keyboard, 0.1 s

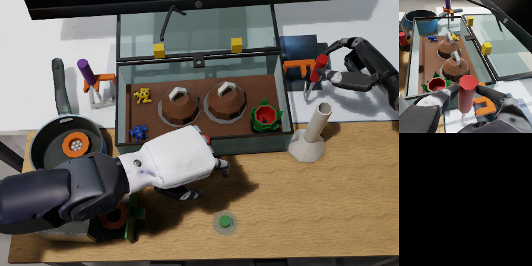R 201 693 443, -88 44 20, 19 -7 98, 20, tips 15 98 169, 16 135 185, 0 93 117, -19 97 120, -36 103 117. L -4 672 208, 45 89 -8, 79 -36 49, 40, tips -4 90 165, -3 147 176, 10 97 112, 24 100 112, 41 104 109. Camera 874, -3 91 40, 100 4 0

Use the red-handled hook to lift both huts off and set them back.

R> d2 r1 w1 e1 x20 L> d4 f14 s4 j2 z5
